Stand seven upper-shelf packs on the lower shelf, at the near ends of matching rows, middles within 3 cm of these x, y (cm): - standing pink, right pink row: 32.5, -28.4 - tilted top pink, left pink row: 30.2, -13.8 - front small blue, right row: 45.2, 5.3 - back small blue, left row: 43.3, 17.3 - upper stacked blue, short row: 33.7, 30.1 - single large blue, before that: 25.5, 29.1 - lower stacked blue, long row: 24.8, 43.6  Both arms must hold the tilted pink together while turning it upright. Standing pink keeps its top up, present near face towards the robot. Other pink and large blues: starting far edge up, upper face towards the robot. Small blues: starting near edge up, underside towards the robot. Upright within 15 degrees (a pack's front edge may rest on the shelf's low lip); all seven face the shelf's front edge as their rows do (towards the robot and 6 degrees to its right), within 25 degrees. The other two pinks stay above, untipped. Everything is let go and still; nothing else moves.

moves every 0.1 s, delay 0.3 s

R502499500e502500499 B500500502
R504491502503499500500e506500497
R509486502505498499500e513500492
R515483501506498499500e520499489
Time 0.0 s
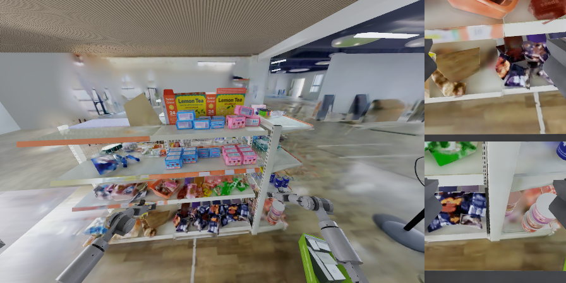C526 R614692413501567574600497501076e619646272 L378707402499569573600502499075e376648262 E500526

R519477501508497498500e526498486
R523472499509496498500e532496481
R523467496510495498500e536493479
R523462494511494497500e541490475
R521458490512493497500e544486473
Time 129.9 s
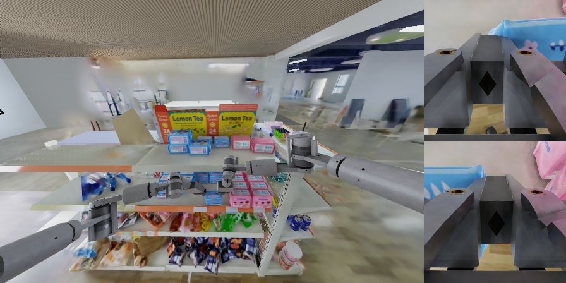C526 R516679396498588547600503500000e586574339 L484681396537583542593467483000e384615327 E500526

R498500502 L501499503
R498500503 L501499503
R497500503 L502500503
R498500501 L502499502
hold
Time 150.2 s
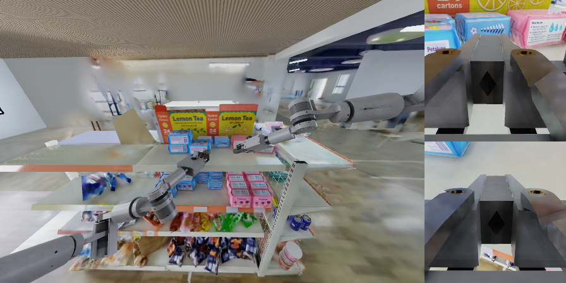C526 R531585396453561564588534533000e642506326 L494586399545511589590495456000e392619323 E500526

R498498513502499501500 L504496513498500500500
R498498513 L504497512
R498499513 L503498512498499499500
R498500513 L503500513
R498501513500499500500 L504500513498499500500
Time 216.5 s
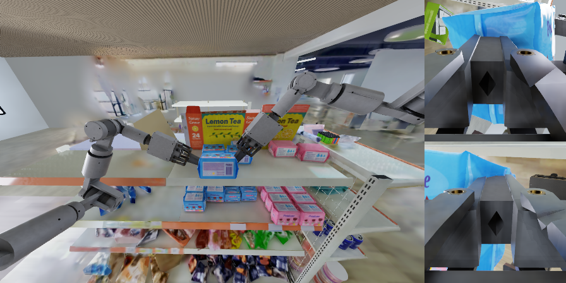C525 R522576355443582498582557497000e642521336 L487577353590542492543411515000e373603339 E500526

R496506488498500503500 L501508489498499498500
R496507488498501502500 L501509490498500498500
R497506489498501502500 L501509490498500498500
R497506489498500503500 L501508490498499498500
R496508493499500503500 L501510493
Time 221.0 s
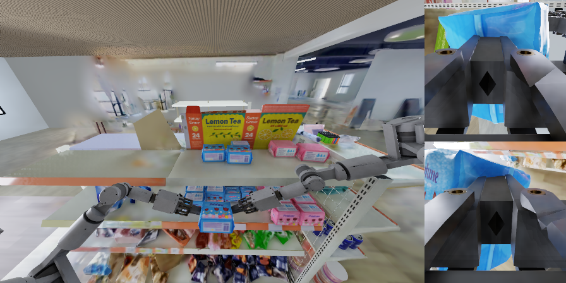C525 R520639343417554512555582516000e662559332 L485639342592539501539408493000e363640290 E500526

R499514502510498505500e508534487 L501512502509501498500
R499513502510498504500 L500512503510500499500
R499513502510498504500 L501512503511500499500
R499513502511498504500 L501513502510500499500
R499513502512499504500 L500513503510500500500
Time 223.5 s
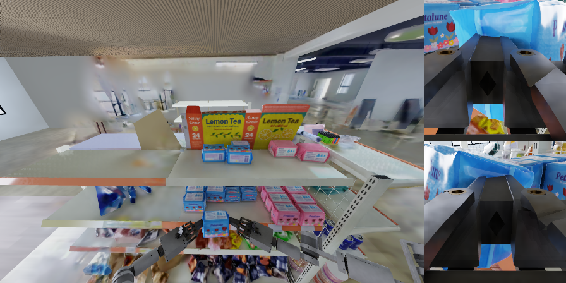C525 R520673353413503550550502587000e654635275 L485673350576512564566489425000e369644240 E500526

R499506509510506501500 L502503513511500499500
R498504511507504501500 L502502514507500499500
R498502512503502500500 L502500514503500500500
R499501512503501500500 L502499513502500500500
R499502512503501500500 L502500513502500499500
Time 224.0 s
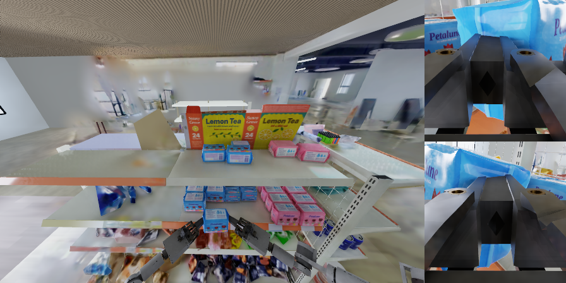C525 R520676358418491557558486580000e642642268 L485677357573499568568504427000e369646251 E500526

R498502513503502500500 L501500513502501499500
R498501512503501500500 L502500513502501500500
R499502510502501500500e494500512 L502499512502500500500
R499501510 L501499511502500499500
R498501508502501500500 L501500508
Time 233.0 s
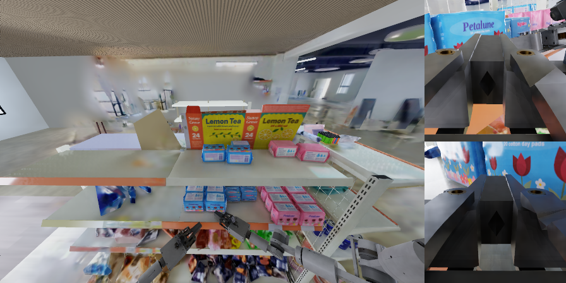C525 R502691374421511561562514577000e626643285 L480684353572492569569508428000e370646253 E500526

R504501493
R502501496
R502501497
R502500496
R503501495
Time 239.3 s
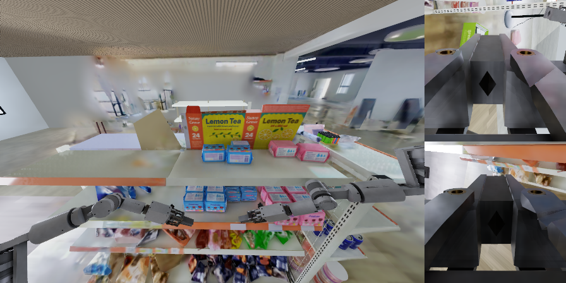C525 R533653342422560517562576518000e671571323 L473653339587548500548413497000e333619297 E500526

R496487501497501496500 L501488500496501501500
R495487500498500497500 L501488500496500501500
R494486501497500497500 L501487500496500500500e504500506
R495487501497500496500e489483509 L501488501497500500500e505501506
R495487501497501496500e489481509 L501487500497500501500
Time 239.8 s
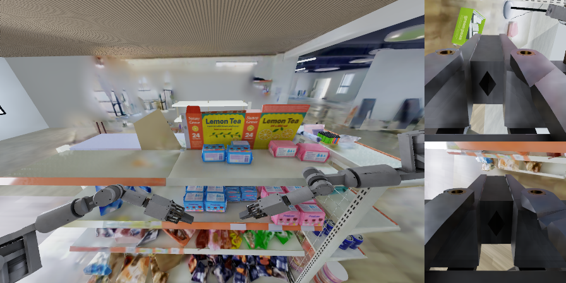C525 R532646342427567512568573511000e667561328 L474646339587549495550414508000e335616303 E500526

R495486502498501497500 L501487500497500501500
R496487501498500497500 L501488500497500500500
R495488501498500497500 L501488501
R494488502498500497500 L501488502499500501500
R494488502499500497500e487483507 L501488501
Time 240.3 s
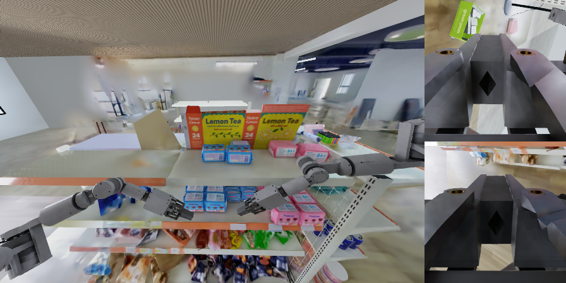C525 R530639342431572508573568506000e662554332 L474640338586550491550415513000e336615307 E500526

R493487502499500497500e487482507 L501488501
R493487502499500497500 L500488502499500500500
R494488502499501497500 L500489502
R494488501 L501488502499500501500e506500507
R494488502500500498500 L501489501e507500508
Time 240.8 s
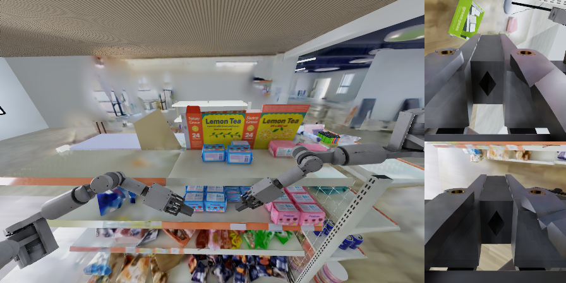C525 R526632343436576507576564504000e656547336 L474633339586550490551415515000e337612311 E500526

R494488502499500497500e488485504 L501488501
R495487502e489484503 L501487502
R495486503500500498500 L501487503
R496488503 L501488503500501501500
R496488502500500498500 L501488503
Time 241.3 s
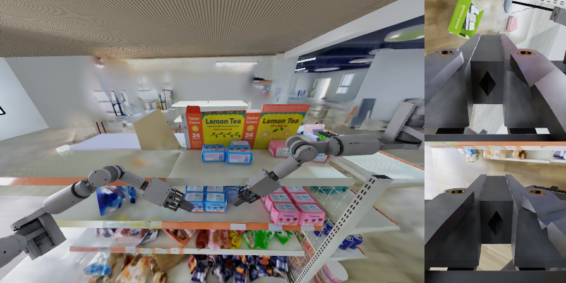C525 R523625344438579506579562502000e651541338 L475627340585551490552416516000e339610315 E500526

R495487502 L502486502
R495486502500500498500 L501487502
R496488502 L501488503
R497488502 L501488503500500501500
R498487503501500499500 L501487503
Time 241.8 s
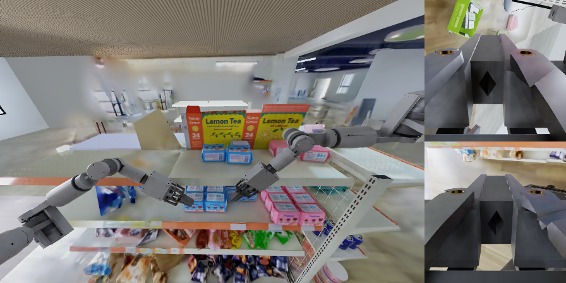C525 R521619345442581506581558503000e647536339 L476620341585552489553416515000e341607320 E500526

R498487503e496487498 L502486504e508498509
R498487503 L502487504e509498509
R498486503 L502487503
R498487503501500500500 L501487503500500501500
R498488503 L501487503
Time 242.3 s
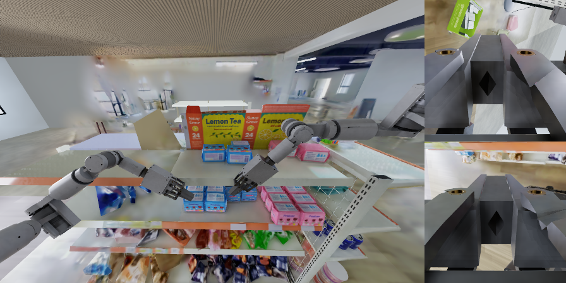C525 R520611347443582507582557502000e645531339 L476613343584553489554417515000e343604324 E500526

R500487503 L502487504
R501487503502500501500 L502487505
R500487503 L502487505501500501500
R500488504 L502487504
R501487504501500501500 L502487504
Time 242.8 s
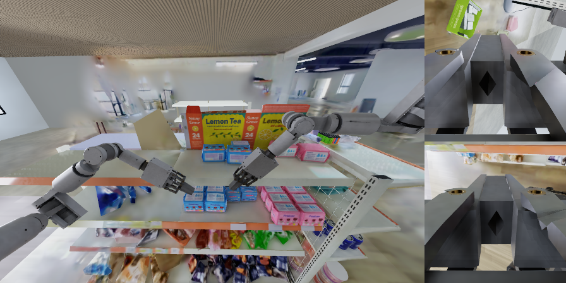C525 R519605348443582508582557504000e645528338 L477606345584553489554417515000e346600329 E500526

R501487504502500501500 L502487504
R501487504502500501500 L502487505
R501487503 L502487505501500501500
R501489505502500501500 L502488506
R500489507e503493496 L502489508502500500500e509497507
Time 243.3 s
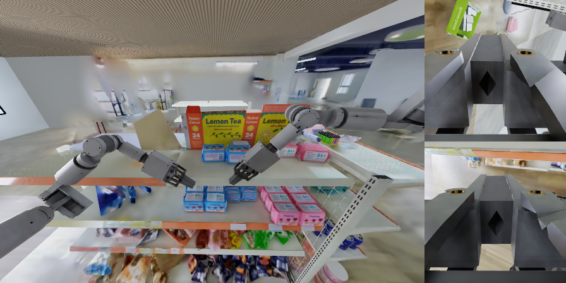C525 R519598350441580510581558506000e646526336 L478599348584554490555418514000e348595333 E500526

R500490508502500501500e502493496 L502490508e509497507
R500490508 L502490508501500501500
R500490508502500501500 L502489509502500501500
R500490508 L502489509
R501490508502500501500 L502489508502500501500
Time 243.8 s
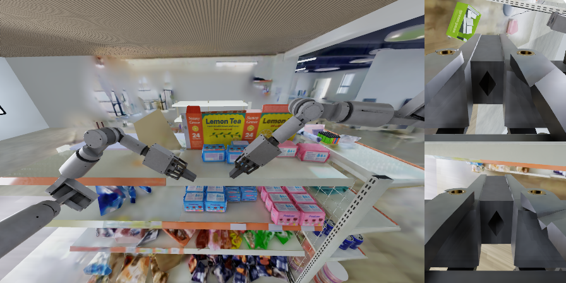C525 R519592353440579512580559508000e647523335 L479592352583555491556418512000e352591337 E500526

R500490507 L503490508
R499492510502499500500 L503492511502500500500
R499495512 L502495512503500501500
R499497512501500500500 L502496513503500501500
R498496512502500500500 L502495513503500501500
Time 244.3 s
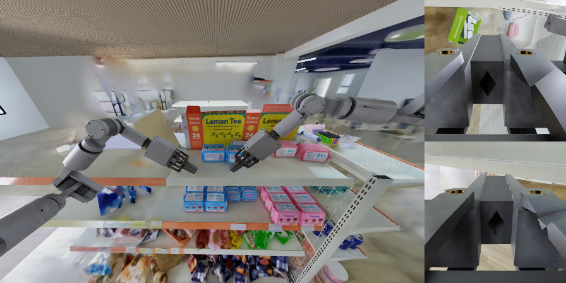C525 R520587358439578515579560510000e647522334 L480587357582556493557418509000e355586341 E500526

R498496512 L502496513
R498496513502500500500 L503496513503500500500
R498497513 L503496513503500501500
R498497511501500500500 L502496512502500501500
R498499512502500500500 L502497513503500501500
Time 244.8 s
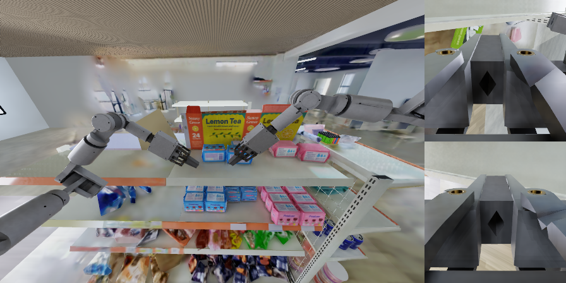C525 R520584365439577517579560512000e646523335 L482585363582558496558419505000e358583343 E500526

R498500514 L502499514504499501500
R498501514 L502500514503499501500
R497501513501500499500 L502500514503500501500
R497501513 L502500514503500501500
R497500513502500499500 L502500513503500500500
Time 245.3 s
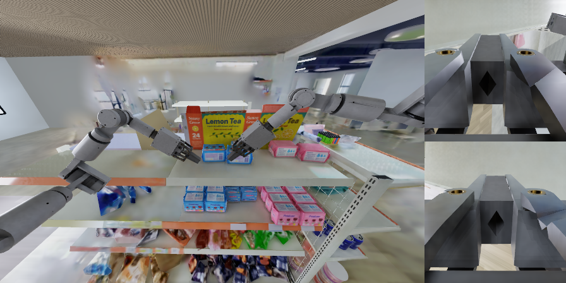C525 R519583372439577519579559514000e644523336 L483584370580560500560420501000e361580345 E500526

R497501513 L502500513503500500500
R497501513 L502501513503499501500
R498501514501500500500 L502501514503499501500
R498501514502500499500 L502500514503500501500
R497501513 L502500514503500501500
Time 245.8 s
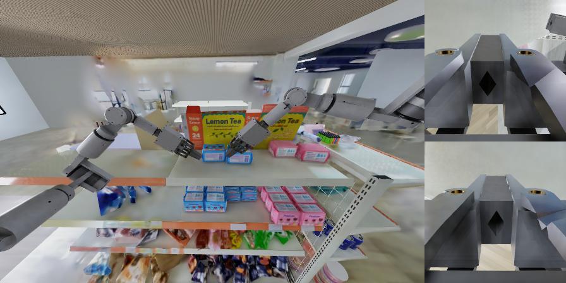C525 R517583380440577521580558515000e640524338 L484584378579561504561421495000e364578346 E500526

R497501513501500499500 L502500514503499501500
R498501513502500500500 L502500514503499501500
R498501513 L502500514503500501500
R498501513501500499500 L502500513503500501500
R497502513 L502501513503499501500
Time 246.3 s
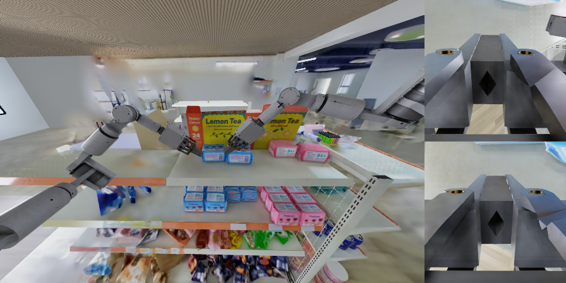C525 R516583386441578523581556517000e637525340 L485584385578562508562422492000e366577347 E500526

R496501513501500499500 L502501513503499500500
R497501514 L502500514503500500500
R497501513502500500500 L502500514503500501500
R497501513 L502500513503499501500
R498501514501500499500 L502500514503499501500
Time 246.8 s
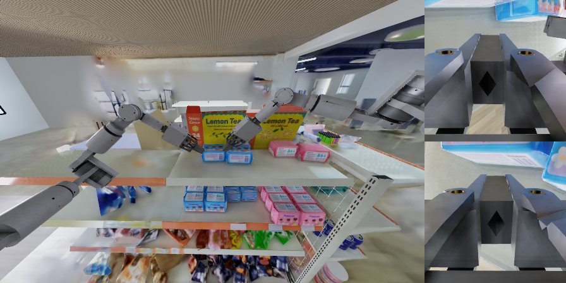C525 R515583394442578525581555518000e633526341 L486584393578562512563423487000e369575348 E500526

R498501514501500499500 L502500514503500501500
R497501513 L502500513503500501500
R497501513502500499500 L502501514503499501500
R497501513 L502500514503499501500
R497501513 L502500513503500501500
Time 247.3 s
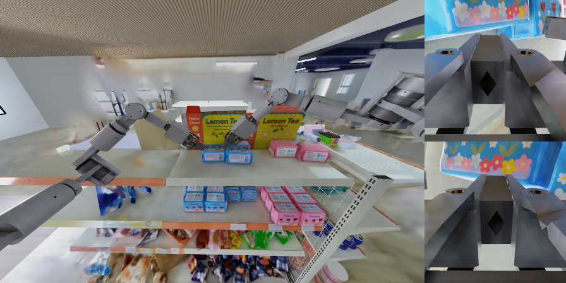C525 R514583402443578526582554520000e629527343 L487584400576563516565426483000e371573349 E500526

R497501512501500500500 L502500512503500500500
R498501510 L502500511503499500500
R498501509501500499500 L501501510
R498501509 L501501509502500501500
R498501508 L501500508
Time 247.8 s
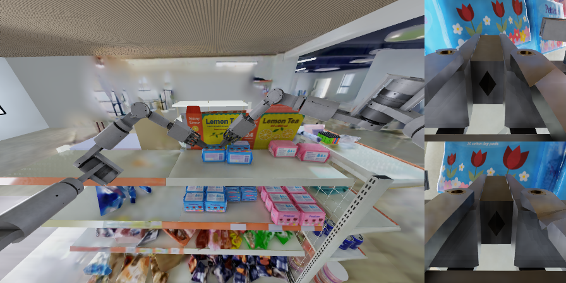C525 R512583408443577528582553521000e625528344 L488584407575562521566427480000e374572350 E500526

R498500507501500500500 L501500507502500501500
R499500506 L501500507
R499501506 L501501507501499500500
R499501505 L501500504
R499501504501501500500 L501500503501500500500
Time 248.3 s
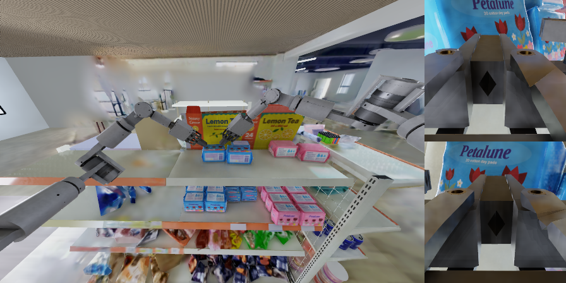C525 R512584413444577529583552522000e622529345 L488584411574563523567429477000e375571351 E500526

R499501504 L501501504
R499500504 L501501505501500500500
R499500504 L500500504
R499501503 L500500503501500501500
R499501503501500499500 L501501503
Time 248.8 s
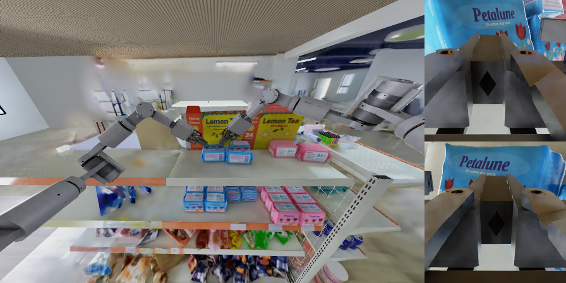C525 R511584415444577530583551522000e620529345 L489584413574562524567429477000e376571351 E500526

R500500503 L501501504
R500500503 L500500504501500500500
R500501503 L500500503
R499501503 L501501503
R499501503 L501500503501499500500
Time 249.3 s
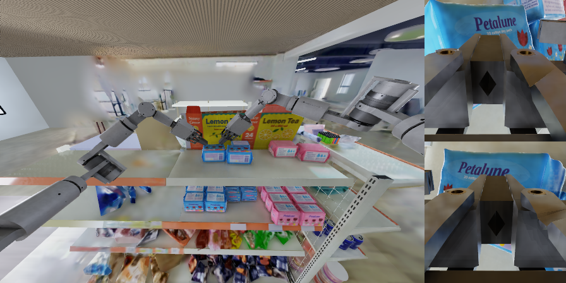C525 R511584416445577531583551522000e619530345 L489584415574563525567430476000e377570351 E500526

R499500503 L500500503
R499501503 L500501503
R500501503 L501501503
hold
hold
